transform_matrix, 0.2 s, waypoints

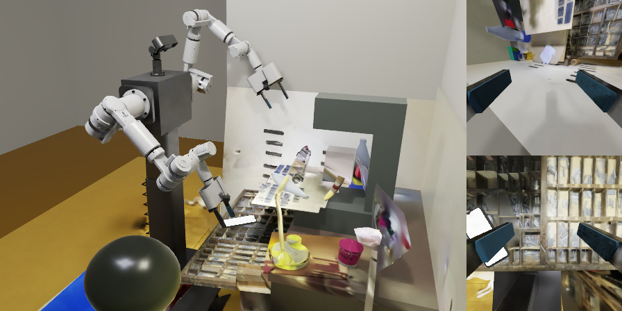R 384 -147 -127, 47 0 -88, 0 -100 0, 94. L 460 380 288, 56 -3 -83, -83 2 -56, 94. Camera 939 -1617 742, -32 88 -34, 94 34 0
right matrix: 0.885 -0.001 0.466 0.384 0.000 -1.000 -0.001 -0.147 0.466 0.001 -0.885 -0.127; gripper: 0.094
left matrix: -0.033 -0.828 0.559 0.460 -0.999 0.019 -0.030 0.380 0.014 -0.560 -0.828 0.288; gripper: 0.094

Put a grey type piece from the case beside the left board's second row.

right matrix: 0.861 0.113 0.496 0.378 0.095 -0.994 0.061 -0.146 0.500 -0.005 -0.866 -0.138; gripper: 0.052
